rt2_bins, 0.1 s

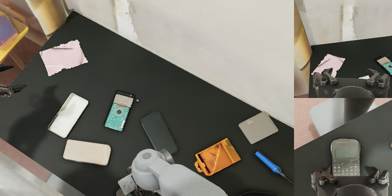R 210 -182 41, -12 7 -99, 44 90 1, 89. L 291 321 224, 77 -24 -59, -26 -96 4, 89. Camera 139 -261 1117, 32 20 -93, 53 -85 0

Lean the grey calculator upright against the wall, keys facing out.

0 127 128 126 128 128 128 0 128 128 128 128 128 128 0
